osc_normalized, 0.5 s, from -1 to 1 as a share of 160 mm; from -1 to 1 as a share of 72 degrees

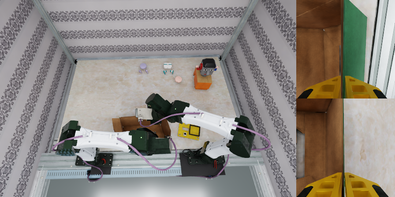R 189 11 174, 28 50 -82, 93 5 35, 3. L 58 -14 160, 38 -21 -90, -92 -3 -38, 3. Camera -151 2 956, 49 0 -87, -2 -100 -1

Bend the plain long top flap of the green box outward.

[0.017, -0.025, 0.005, -0.003, 0.063, -0.005, 1.00, -0.003, 0.000, 0.001, 0.000, 0.000, 0.000, 1.00]
